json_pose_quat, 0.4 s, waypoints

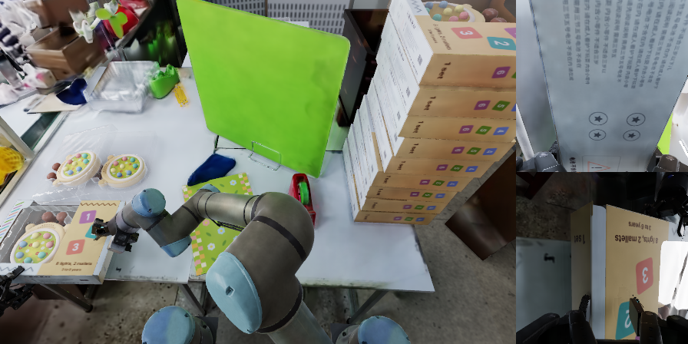R 267 544 137, -2 71 -71, 0 71 71, 46. L 164 770 91, 88 -48 0, 0 0 100, 77. Camera -131 14 997, 62 5 -78, 5 -100 -2
{"right": {"position": [0.267, 0.544, 0.137], "rotation": [0.009, 0.006, -0.924, -0.382], "gripper": 0.046}, "left": {"position": [0.164, 0.770, 0.091], "rotation": [0.609, 0.609, 0.361, 0.358], "gripper": 0.077}}

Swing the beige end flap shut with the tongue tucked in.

{"right": {"position": [0.265, 0.551, 0.139], "rotation": [0.010, 0.006, -0.924, -0.383], "gripper": 0.045}, "left": {"gripper": 0.037}}
